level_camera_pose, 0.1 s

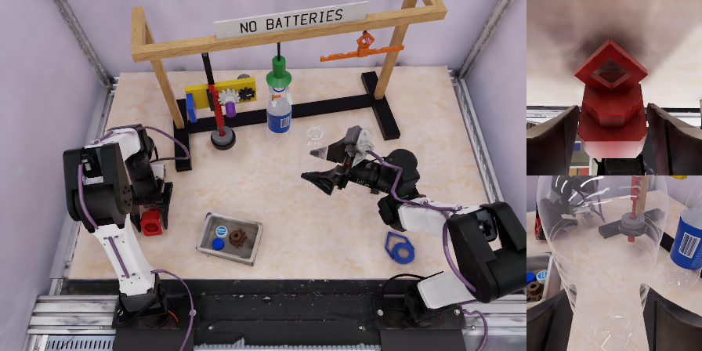R 82 762 456, -93 -6 36, 36 1 93, 59. L -326 931 381, 4 92 -39, 99 0 11, 63. Camera 960, -3 87 49, 100 4 0
R521691364407494536536501593059 L419733345504592461599500511063

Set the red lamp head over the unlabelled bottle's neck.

R521691364407494536536500593018 L419733345504592461599500511059
